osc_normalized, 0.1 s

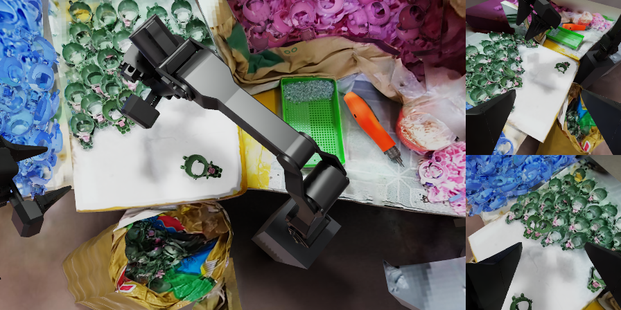R 330 -88 241, 38 51 -77, 80 -60 -1, 86. L 159 87 290, 36 -69 -63, -88 -47 1, 86. Camera -26 -215 905, 26 -4 -96, -15 -99 0

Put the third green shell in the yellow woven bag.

[0.055, 0.081, -0.108, -0.030, 0.043, 0.066, -1.00, 0.000, 0.000, 0.000, 0.000, 0.000, 0.000, -1.00]
